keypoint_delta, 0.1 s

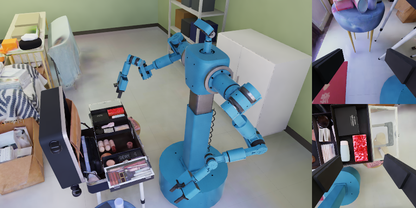R -286 994 1590, -33 94 -9, -26 1 97, 72. L 110 1270 895, -71 67 -21, -28 0 96, 72. Base. Camera 1284, 0 56 83, 100 0 0

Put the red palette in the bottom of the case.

R500500500500500500500500500 L500500500500500500500500500 B508507500
